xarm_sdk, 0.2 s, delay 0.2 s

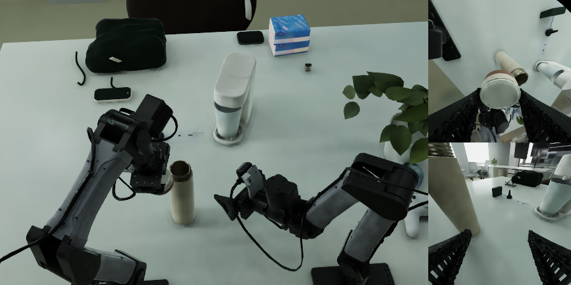R 236 8 104, 69 68 -26, 70 -71 1, 94. L 152 180 269, 26 -19 -95, 94 -17 29, 64. Camera -509 113 1123, 66 -6 -75, -8 -100 0
right.set_servo_cartesian([236.3, 8.3, 103.9, 178.4, -74.9, 46.3])
right.set_gripper_position(847)
left.set_servo_cartesian([151.7, 179.8, 268.9, 163.0, 7.7, 77.5])
left.set_gripper_position(580)

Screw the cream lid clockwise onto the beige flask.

right.set_servo_cartesian([192.6, 39.5, 98.8, 180.5, -75.9, 54.8])
right.set_gripper_position(849)
left.set_servo_cartesian([152.0, 180.1, 268.7, 163.0, 7.7, 77.5])
left.set_gripper_position(517)
